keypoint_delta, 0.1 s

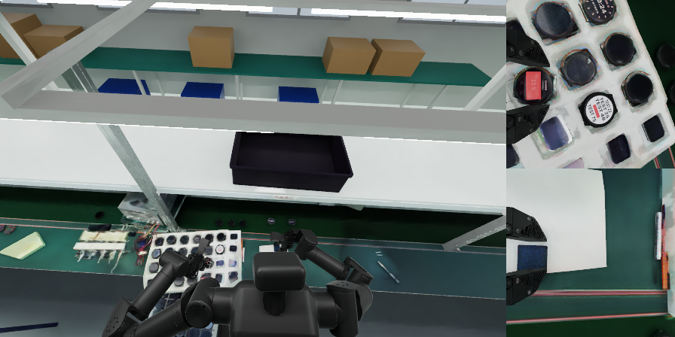R 172 1294 424, -35 94 -1, -2 0 100, 37. L -238 1258 334, 14 94 32, 92 0 -39, 54. Camera 1310, 2 78 63, 100 -2 0

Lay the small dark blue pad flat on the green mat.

R502490500502501508503501491 L499488501489501504510501495
